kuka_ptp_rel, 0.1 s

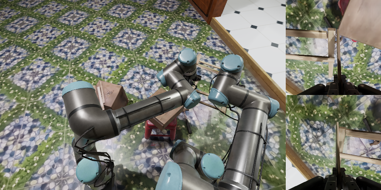R joints 58 -121 118 -111 -105 -10, 346 -449 628, 20 -43 -88, 45 84 -30, 9. L joints 25 -72 79 -122 -81 -36, 467 -266 594, 32 -30 -90, 47 87 -13, 8. Camera -127 20 1312, 57 0 -82, -3 -100 -2

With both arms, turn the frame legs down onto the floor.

R: PTP_REL {A1 -0.50, A2 0.78, A3 -0.11, A4 0.09, A5 0.26, A6 -0.99}
R: GRIP(0.0)
L: PTP_REL {A1 0.08, A2 0.71, A3 -0.62, A4 0.77, A5 -0.61, A6 -0.70}
L: GRIP(0.0)
